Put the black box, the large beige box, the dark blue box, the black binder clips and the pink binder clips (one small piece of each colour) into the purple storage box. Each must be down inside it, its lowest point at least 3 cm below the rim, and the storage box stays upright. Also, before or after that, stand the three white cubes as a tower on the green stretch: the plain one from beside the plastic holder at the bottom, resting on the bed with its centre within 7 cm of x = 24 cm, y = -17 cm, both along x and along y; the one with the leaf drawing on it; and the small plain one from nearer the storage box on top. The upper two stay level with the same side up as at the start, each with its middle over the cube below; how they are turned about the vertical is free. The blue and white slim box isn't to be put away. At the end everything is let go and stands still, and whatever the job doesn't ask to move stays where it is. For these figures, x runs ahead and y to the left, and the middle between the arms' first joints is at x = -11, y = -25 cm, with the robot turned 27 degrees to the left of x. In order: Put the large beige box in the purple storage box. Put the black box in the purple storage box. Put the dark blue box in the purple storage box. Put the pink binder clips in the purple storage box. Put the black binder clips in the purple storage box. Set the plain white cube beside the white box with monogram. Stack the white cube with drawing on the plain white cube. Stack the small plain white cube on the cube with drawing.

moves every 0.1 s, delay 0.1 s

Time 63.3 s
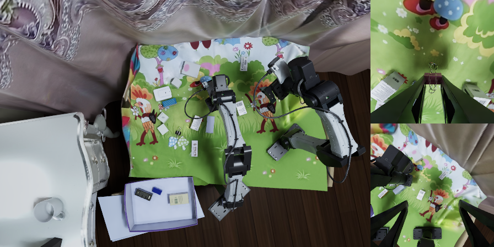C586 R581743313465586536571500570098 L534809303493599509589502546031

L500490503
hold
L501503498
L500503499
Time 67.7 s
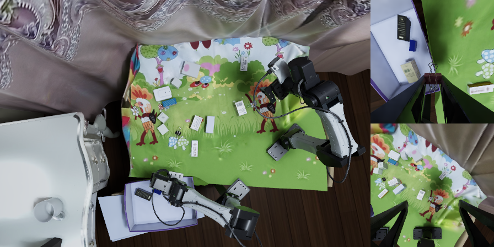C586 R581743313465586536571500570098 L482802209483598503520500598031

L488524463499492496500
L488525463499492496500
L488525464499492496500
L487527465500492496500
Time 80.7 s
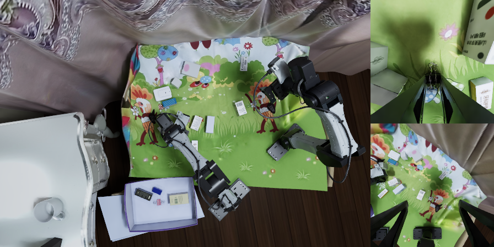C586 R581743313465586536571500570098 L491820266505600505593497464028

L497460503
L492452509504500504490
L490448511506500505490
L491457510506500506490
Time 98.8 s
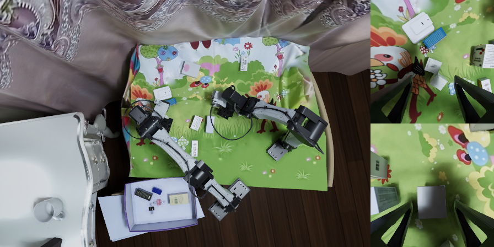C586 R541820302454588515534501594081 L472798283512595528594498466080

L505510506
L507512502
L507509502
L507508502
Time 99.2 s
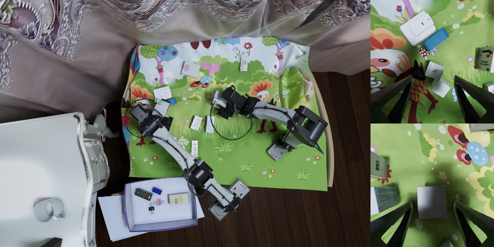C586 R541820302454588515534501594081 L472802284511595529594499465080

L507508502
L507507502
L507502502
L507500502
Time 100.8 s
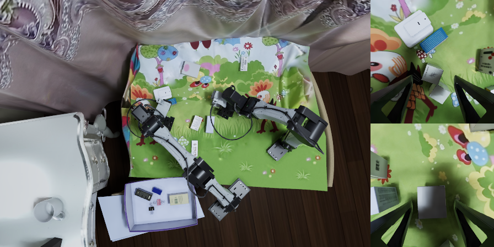C586 R541820302454588515534501594081 L473805285513594530593498464080

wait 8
L499511499
L498520498
L499525498
L499525498
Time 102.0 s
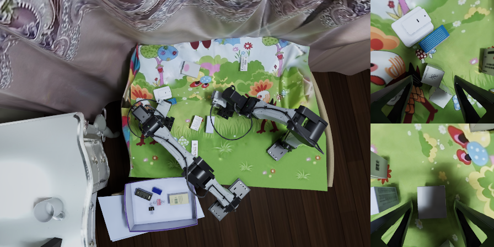C586 R541820302454588515534501594081 L473809285513594530593499464080

L499522498
L499521498
L499519498
L499517498
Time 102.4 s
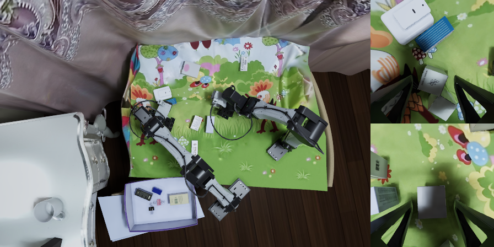C586 R541820302454588515534501594081 L473814285512594531593499464080

L499513498498500499495
L499512498498500499495
L499511498498500499490
L499511498498500499490
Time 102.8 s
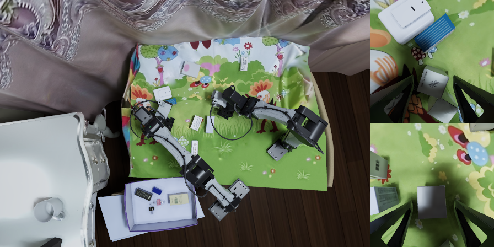C586 R541820302454588515534501594081 L473815285512594531593500464074

L499511498498499499490
L499511498498500499490
L499511498498500499490
L499511498498500499490
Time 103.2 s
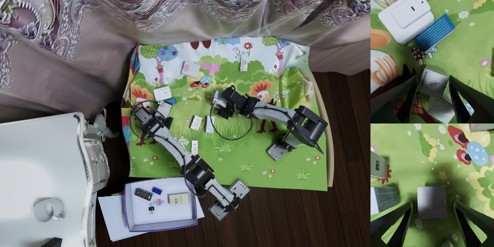C586 R541820302454588515534501594081 L473816285512594531593499464059

L499509499499500499490
L499504500500500500490
L498500500500500501490
L498499501500500501490
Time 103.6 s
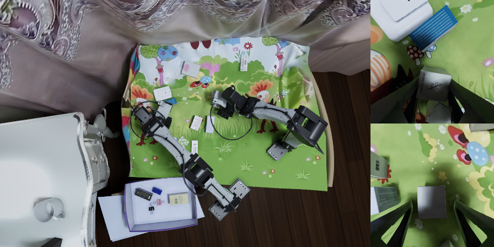C586 R541820302454588515534501594081 L474818285514595530593497464044

L499499500500500501490
L498499500500500501490
L498499500500500500490
L499499500500500500495
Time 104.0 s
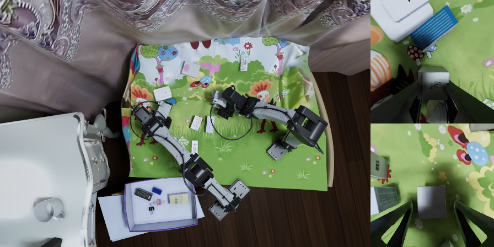C586 R541820302454588515534501594081 L474818285514595530593498464035

L499499501500500500495
L499492501500500500495
L499485501500500500505
L499473501
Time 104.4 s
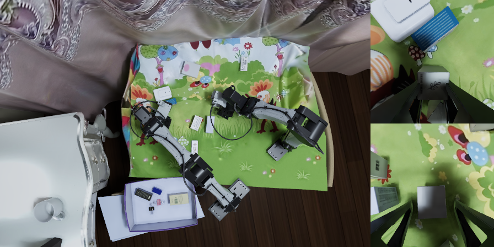C586 R541820302454588515534501594081 L473818285514595529593498464035

L499464501
L498461502
L497461503503500502500
L498472503503500502500
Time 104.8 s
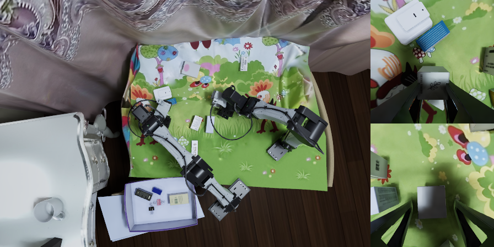C586 R541820302454588515534501594081 L474809285515595528593496464035

L499482503
L501488501
L500488501
L500488501
L500488501
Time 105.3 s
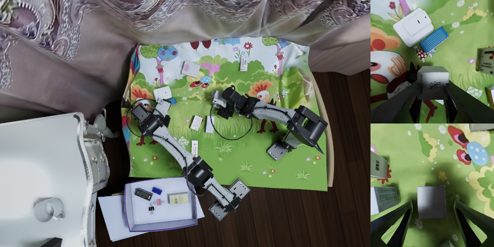C586 R541820302454588515534501594081 L473806285514595529593497464035

L500489501
L500491501
L500491501
L500491501
L500491501
L500492502
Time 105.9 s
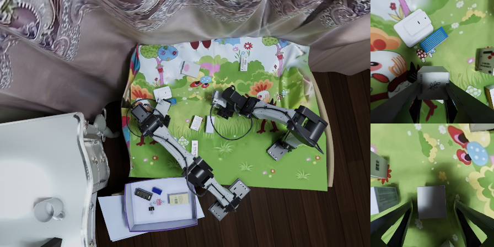C586 R541820302454588515534501594081 L473805285514595529593497464035

L500494501
L501498501
hold
L502502500
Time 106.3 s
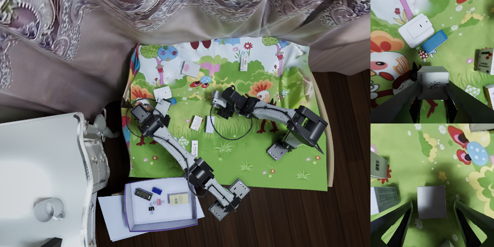C586 R541820302454588515534501594081 L473803285513594530593499464035

L501502499
L501502499
L501502500
L501502500
L501502499
L500502499
L501502499
R498494501 L501502499
R496489502 L501502499
R494480503 L512500502
R488468507 L524499505
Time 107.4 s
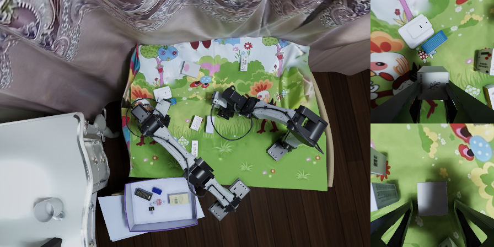C586 R542821301457589514534502594081 L473803285513594530593498464035

R486454509503500504500 L533496508499499500500
R487445508504500506500 L540493514
R494442507504501506500 L542493514
R503444505504503506500 L539496511498497501500
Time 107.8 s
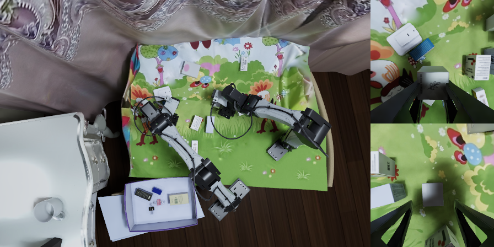C586 R542812301459590512534503594081 L484801288515594530593498462035

R515454506504507506500 L537498509497496501500
R524461507504510506500 L536499509497495502500
R532472507503513504500 L536499509497495502500
R540484504501514501500 L536498509497495502500
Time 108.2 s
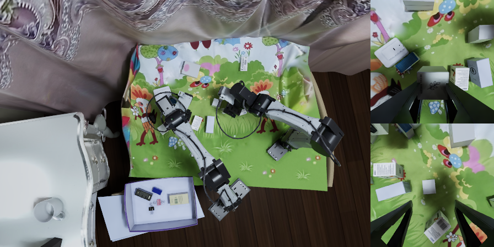C586 R548799302456588518540502592081 L498799292515594530592498462035

R542490503500515500500 L536498509497495502500
R542490503500515501500 L535498509498495502500
R542490503501515501500 L535499509498495502500
R542492503501515501500 L535500509498495502500
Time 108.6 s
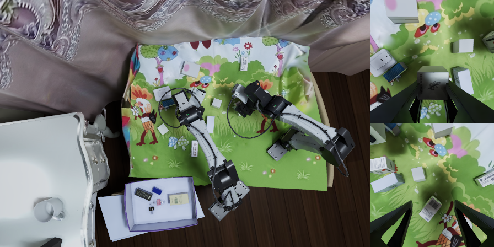C586 R562796303459588524553502585081 L512797295515595529593497462035

R542493503501514501500 L535501509499495502500
R542494503500514500500 L535502509499494502500
R541494502500514500500 L535503508498494502500
R540495502501513501500 L535504509499494502500
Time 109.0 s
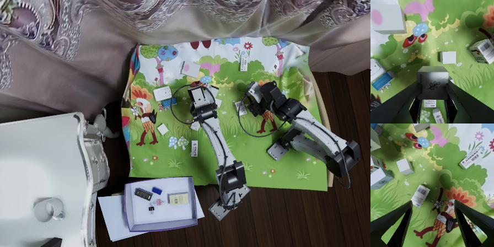C586 R577794305463588530566501575081 L525796299514594530593498463035

R526496501501508501500 L521505506499495502500
R523497500500506500500 L517509504499495502500
R523498499500506500500 L514512504499495502500
R524497498500506500500 L516513504498495503500
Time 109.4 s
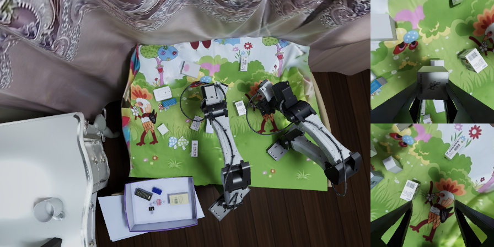C586 R588793306468588535575501566081 L534797301514594530593497464035

R514496497500503501500 L512510503498496503500
R509498497500501501500 L504514501499496503500
R508499497499501502500 L497518500499496503500
R508498497 L496520498498497503500
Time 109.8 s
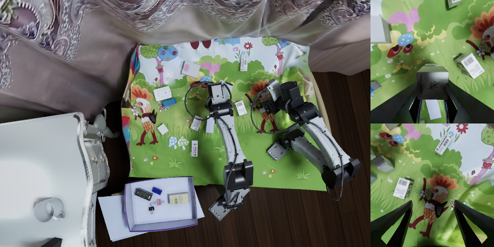C586 R594792306471588538579499561081 L539799302514594531594498465035

R506498496499500502500 L497517499498498503500
R504498496500500502500 L497517499498498502500
R504498496 L497518499498498502500
R504499496499500502500 L497520499498498502500
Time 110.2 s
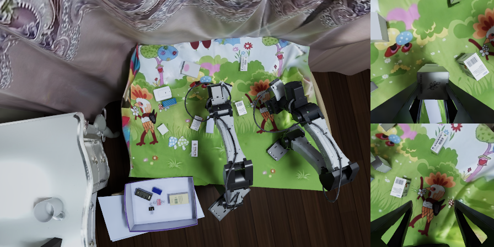C586 R597792307472588539581500558081 L539801302514594531594498465035

R504500496 L497520498497498502500
R501500496 L498518498497498502500
R499499496 L497516498497498502500
R497499496 L497515498497498502500
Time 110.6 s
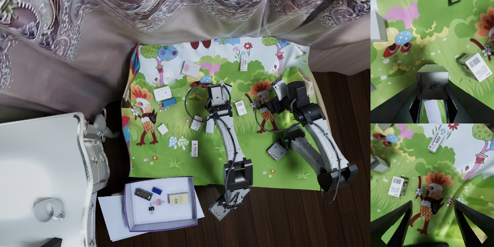C586 R599792307473588539582500557081 L539803302513594532594498465035

R497499496 L497515498497498502500
R497499496 L497515498497498502500
R497499496 L497514498497498502500
R498499497 L498513498497498502500
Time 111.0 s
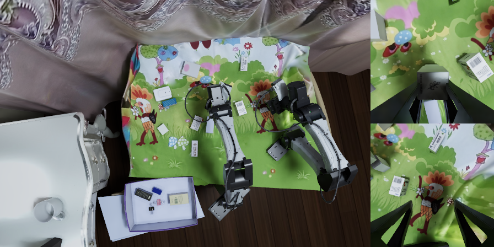C586 R599792306472588539582500558081 L539803302513594532594499466035

R498499498 L499511499497498501500
L500510499497499501500
L501507499
L501502500
